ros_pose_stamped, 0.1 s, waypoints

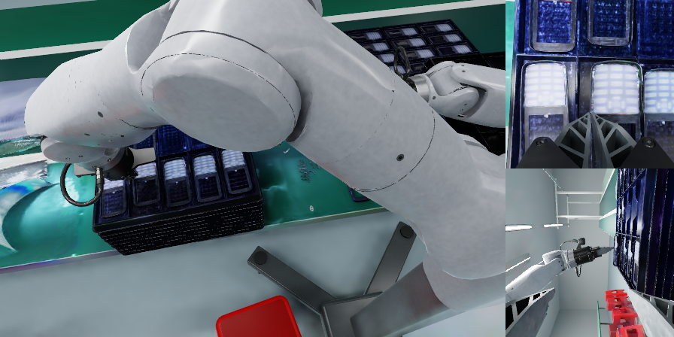R 320 194 274, -2 100 0, 0 0 -100, 65. L 271 626 188, 26 1 -97, 5 -100 0, 1. Camera -125 440 762, 55 -9 -83, -17 -99 -1
right_pose: {position: {x: 0.3204, y: 0.1939, z: 0.2740}, orientation: {x: -0.708, y: -0.006, z: 0.007, w: 0.706}}
right_gripper: {position: 0.0649}
left_pose: {position: {x: 0.2712, y: 0.6262, z: 0.1879}, orientation: {x: -0.991, y: -0.026, z: -0.130, w: 0.003}}
left_gripper: {position: 0.0012}

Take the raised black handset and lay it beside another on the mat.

right_pose: {position: {x: 0.3209, y: 0.1942, z: 0.2739}, orientation: {x: -0.706, y: -0.006, z: 0.008, w: 0.708}}
right_gripper: {position: 0.0663}
left_pose: {position: {x: 0.2797, y: 0.5747, z: 0.2031}, orientation: {x: -0.988, y: -0.024, z: -0.135, w: -0.065}}
left_gripper: {position: 0.0000}
